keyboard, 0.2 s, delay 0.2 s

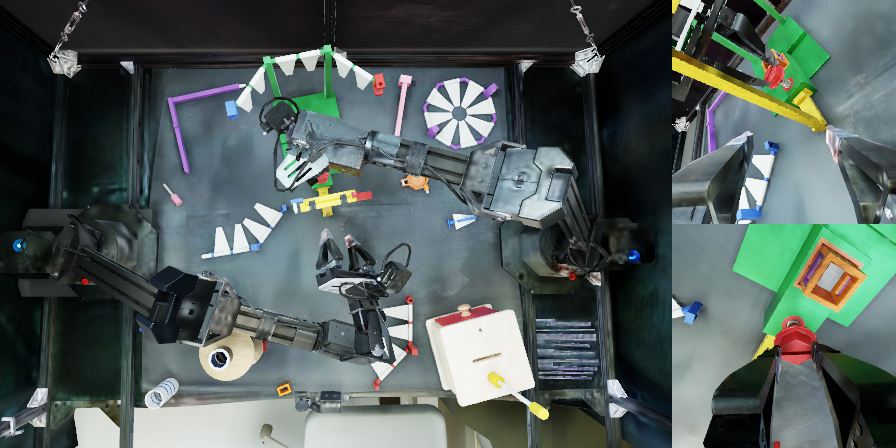R -16 779 175, 6 100 -6, 75 -1 67, 23. L 20 756 43, -20 36 91, 70 71 -12, 58. Camera 857, 2 100 9, 100 -2 0

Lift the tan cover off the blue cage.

R> f3 x23
